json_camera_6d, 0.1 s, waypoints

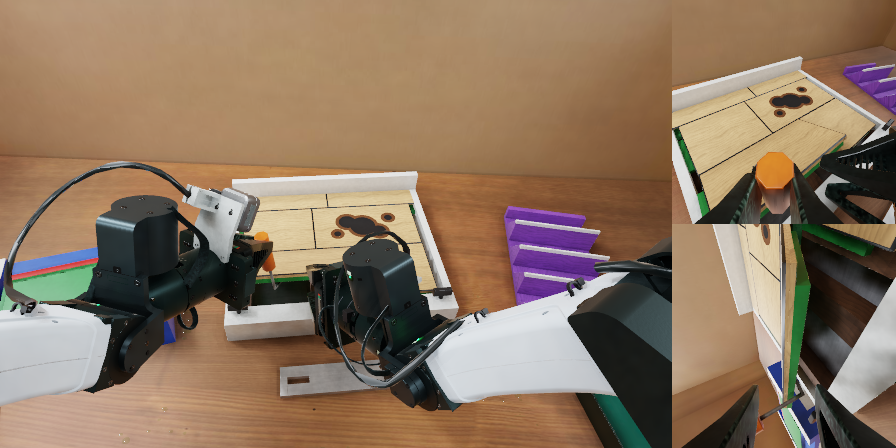R -27 81 624, -50 -21 84, 4 96 26, 39. L -98 29 586, 52 -26 81, 84 32 -44, 18. Camera 590, 3 -72 -69
{"right": {"position": [-0.027, 0.081, 0.624], "rotation": [0.867, -0.160, 0.472, 0.037, 0.965, 0.260], "gripper": 0.039}, "left": {"position": [-0.098, 0.029, 0.586], "rotation": [0.147, -0.910, -0.389, 0.839, 0.323, -0.437], "gripper": 0.018}}

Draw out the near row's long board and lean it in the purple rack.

{"right": {"position": [-0.025, 0.080, 0.626], "rotation": [0.870, -0.155, 0.468, 0.034, 0.966, 0.258], "gripper": 0.038}, "left": {"position": [-0.100, 0.026, 0.585], "rotation": [0.150, -0.901, -0.406, 0.847, 0.329, -0.417], "gripper": 0.002}}
